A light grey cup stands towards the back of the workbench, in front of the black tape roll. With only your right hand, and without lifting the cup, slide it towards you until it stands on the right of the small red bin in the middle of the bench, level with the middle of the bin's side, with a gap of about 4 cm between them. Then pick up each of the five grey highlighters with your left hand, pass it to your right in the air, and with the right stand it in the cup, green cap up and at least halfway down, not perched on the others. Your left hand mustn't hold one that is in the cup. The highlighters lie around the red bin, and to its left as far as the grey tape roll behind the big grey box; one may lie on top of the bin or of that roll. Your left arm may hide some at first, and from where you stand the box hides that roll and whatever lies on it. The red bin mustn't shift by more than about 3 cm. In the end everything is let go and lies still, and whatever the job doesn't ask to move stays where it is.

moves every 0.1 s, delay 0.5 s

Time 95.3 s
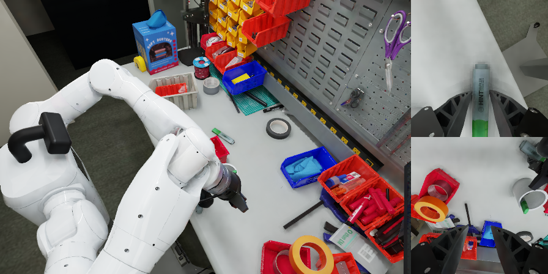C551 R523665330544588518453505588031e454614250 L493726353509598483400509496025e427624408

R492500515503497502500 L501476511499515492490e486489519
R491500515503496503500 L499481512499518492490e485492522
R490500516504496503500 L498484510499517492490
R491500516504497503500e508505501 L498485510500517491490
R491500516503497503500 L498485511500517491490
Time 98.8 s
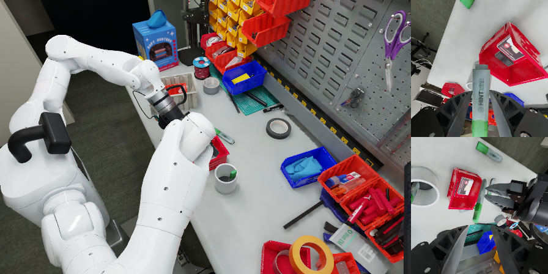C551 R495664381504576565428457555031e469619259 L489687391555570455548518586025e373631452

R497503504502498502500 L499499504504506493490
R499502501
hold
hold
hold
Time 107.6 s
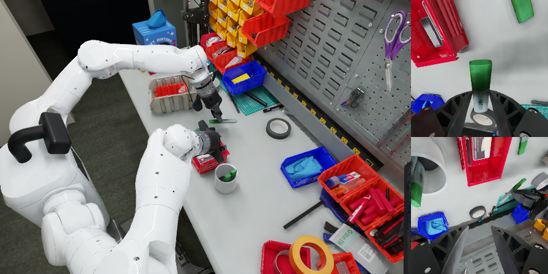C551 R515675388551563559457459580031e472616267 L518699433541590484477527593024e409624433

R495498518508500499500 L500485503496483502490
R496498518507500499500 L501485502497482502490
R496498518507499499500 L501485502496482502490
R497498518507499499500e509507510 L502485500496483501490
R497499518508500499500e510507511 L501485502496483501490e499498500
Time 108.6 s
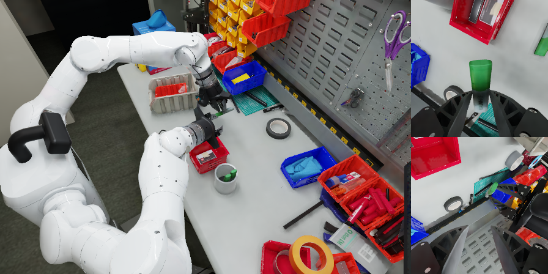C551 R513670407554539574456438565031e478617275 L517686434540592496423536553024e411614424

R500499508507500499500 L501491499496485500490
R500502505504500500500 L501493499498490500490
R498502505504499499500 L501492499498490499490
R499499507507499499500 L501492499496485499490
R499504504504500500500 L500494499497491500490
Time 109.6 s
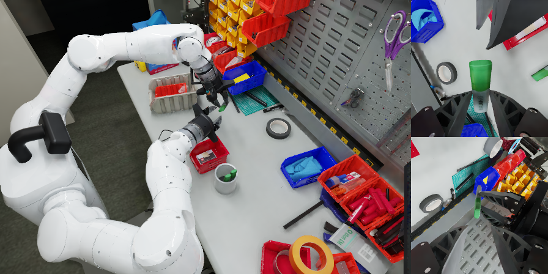C551 R512669415555521581454427550031e484623282 L518679434540592502409540506024e411612422

hold
hold
hold
hold
hold
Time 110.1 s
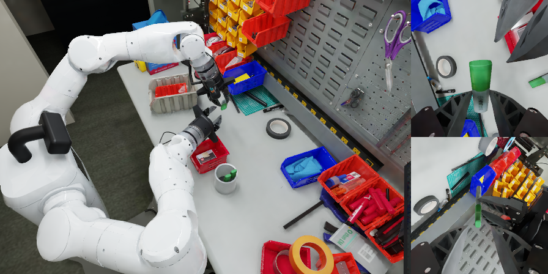C551 R512669417554516583453424545031e485626283 L518677434540592503409540492024e412612421

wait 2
R507501507499501500500
R513502514
R514502517499500500500
R513503516
R507501510499500501468
R502500504499500501468
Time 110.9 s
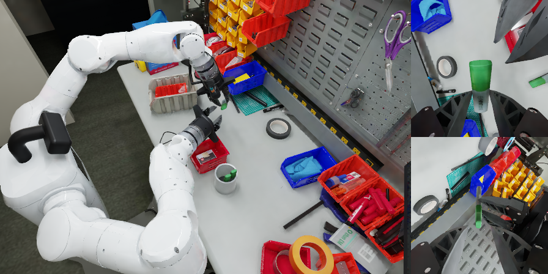C551 R513669418554517582453425546031e485626284 L518677434540592503409540492024e412612421

R500498501500500500483
R500499500500500500489
R500499500500500500489 L500500500500500500523
R500499500500500500489 L500500500500500500523
R500500488497501500490 L488499499501501500518
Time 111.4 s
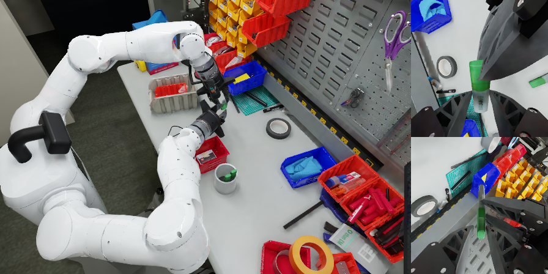C551 R518670424554518582453425547011e487626289 L518677434540592503409540492024e412612421

R501500476494501500490 L476497499502503501500
R501497468492500501490e489497466 L470505501503506503500
R501494465490500501490e487499462 L470516501503509505500
R501492472492500500490 L474519500503508505500
R500491473493500500490 L477520501503508504500
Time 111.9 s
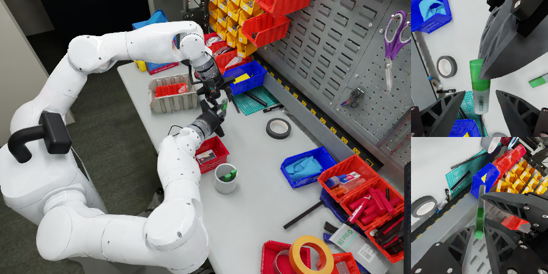C551 R518671422554520582454426549011e486626286 L517677433540592503409540493045e410610422

R501494467491500501490 L475523500503509505500
R502492471492500501490 L477522501502507505500
R502491472492500501490 L479523500502508504500
R502492468490500501490 L477526500503510504500
R503491473492500500490 L479523500502508505500
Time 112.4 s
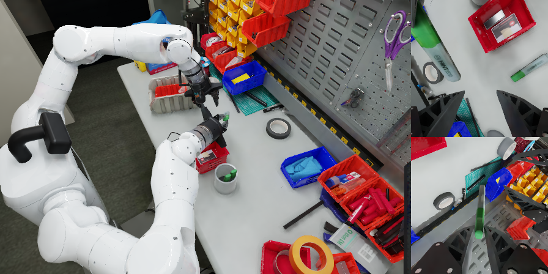C551 R519670406554535577455434561011e480625272 L503683433534594503406534508046e401606426

R503491475491500501490 L481522500502509505500
R503493472489500502490 L481524501503511506500
R504491483494500500490 L486518500501507505500e499507508
R503492487493499500490 L490515500501508504500e502509507
R501496483489499502490 L490516499501511505500
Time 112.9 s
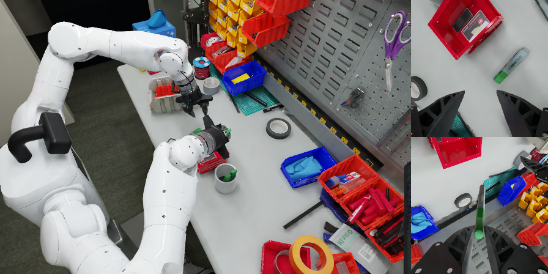C551 R520668390552548570456445571011e474626260 L492694432527596502406526524046e396606430

R503492489493500500490 L492513499501507504500
R502493492493500500490 L494511500501507504500
R501496490489499502490 L493511500501511505500
R502494494493499501490 L495509501501507504500
R503494495493499501490e503492509 L496508501501508504500
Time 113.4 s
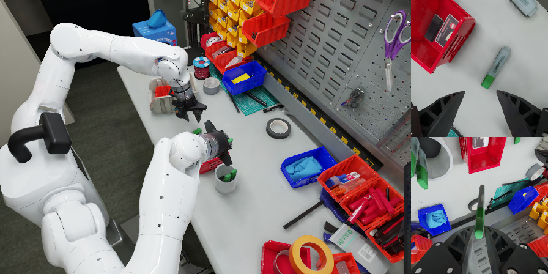C551 R520667379549563560457457580011e471625258 L486702432519598501411517542046e396608432

R501498492489499502490e503488514 L496508501501511506500
R501497497493499501490 L497507500501507504500
R501497497492499501490 L499506500500508504500
R501500493488499503490 L497507499500512506500
R502498497493499501490 L499506500500507503500
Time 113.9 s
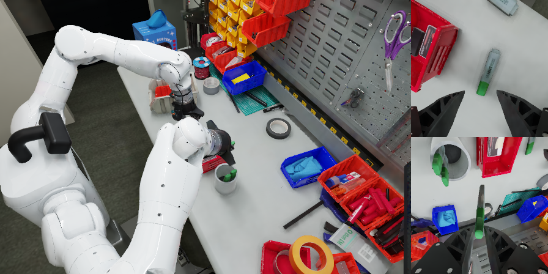C551 R521666375546573551457469585011e471619261 L483706432512599501418510556046e399611431

R502498496493499501490 L499507500500507503500
R500501494488498503490 L498508500500511505500
R502500497492499502490 L498507500500507504500
R503500499 L500503500e502507504
Le500505504
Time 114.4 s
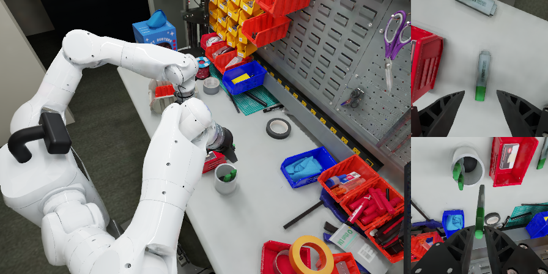C551 R521666372543581539456481588011e471613268 L482709432505600500427503569046e404613430

L500502499
L499502500
hold
hold
hold
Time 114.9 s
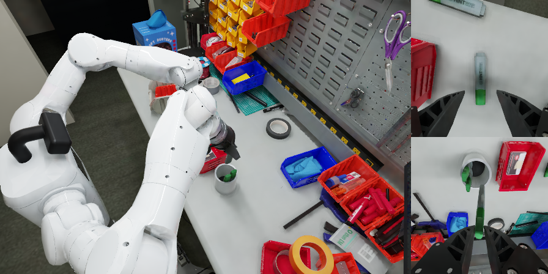C551 R521666371540586531454489588011e472610273 L482710432500600500434500576046e406616430

hold
R501515500499501499490 L499509500
R502530500497501498490 L499517501
R499525499 L498513500
R498524499 L498513500
R501530501499500499490 L499517501
R499525499 L498514500e500510507
R498525499 L497514500e500511507
R500530501 L499517499
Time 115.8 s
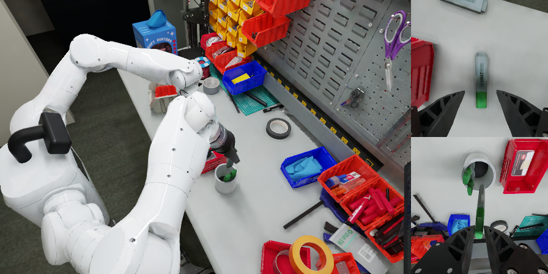C551 R522674370542587528455493589011e473611274 L481715432500600500434500575046e406618432

R497525499 L498513499
R497518499e506510499 L499511499
R500519501e507512499 L500513501
R498515501501500500514 L499510500500500500460
R498505501501500500508 L499504500500500500460
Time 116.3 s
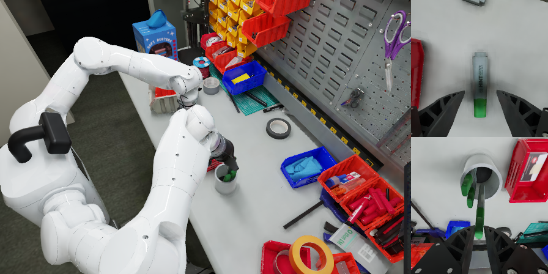C551 R523687370543586527455494589011e476614274 L481722432500600500434500575046e407622434

R499500501500500500505 L499501500500500500470
L499501501500500501477
R499488501 L500490498500500501477
R498477502 L500479496500500500477
R496471505504498501500 L503472492498507496490e487492506
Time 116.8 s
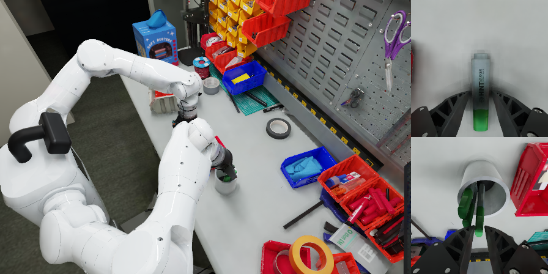C551 R522694370543586527456494589020e478617274 L481726432500600500434500575024e408624434

R494473505507496503500 L504471488496514493490e480495513
R493476504508496504513 L503473485495516492490
R492478505507496504513 L504474482495517491490
R491481506507496504507 L504474482496517491490
R491481506508496504500 L503475482496516491490
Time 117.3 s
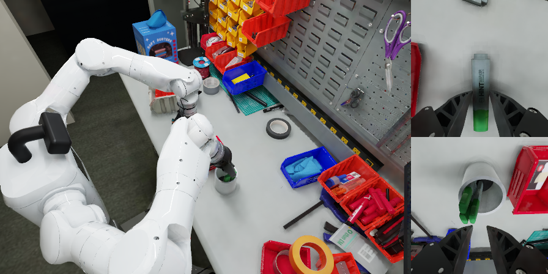C551 R521688370540587528455493589019e477617273 L481720430501600499437502578024e405622435

R489482505508496504500 L503476481496516491490
R488482505507496504500 L503476480497516490490
R487484506507495504500 L504477479497516490490
R487484507508495503500 L503479478497516490490
R487485507508496503500 L501478483499516490490
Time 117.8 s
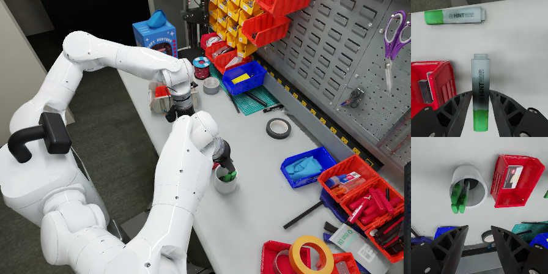C551 R516680372530586541449478583031e475619267 L483707422515598489465516592024e396619440

R485486507507496504500 L500477485501516490490e484483495
R484487507507496504500 L501478482500515489490e484496503
R485488507508496503500e500513491 L503479480500515489490
R490492504505497501500e501510494 L501487487500509493490
R489495505505497502500 L501490488499508493490
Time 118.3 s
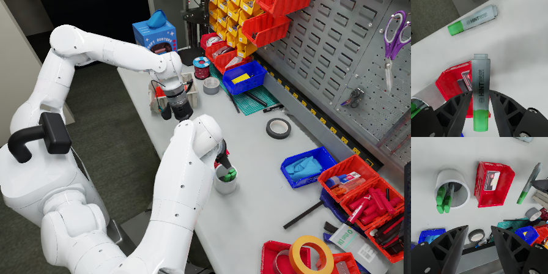C551 R509673375520582554445464576031e474623261 L486696411528593477498524597024e388615441

R486493507506496503500 L502489488500512490490e489498502
R491495504504497502500 L501492490499508493490e492490496
R492496504505497502500 L499494495501508493490
R490496505506497503500 L501493494502511490490
R493498503504498502500 L500494493500507493490
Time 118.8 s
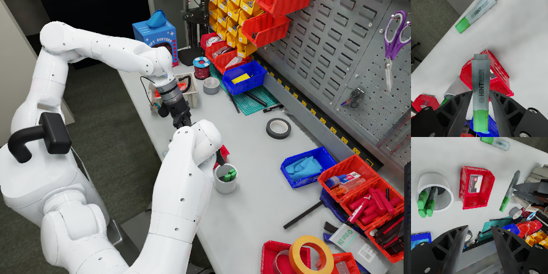C551 R502668378511577563443453568031e473628258 L487687404538588471524521595024e381613442

R494498503505497502500 L500496494501508492490e491496499
R493497504506496503500 L501495494502512489490e488496500
R495498503504498502500 L498498499502507494490
R496498503505498502500 L499497498501507493490
R494498505507497503500 L501495495502511488490
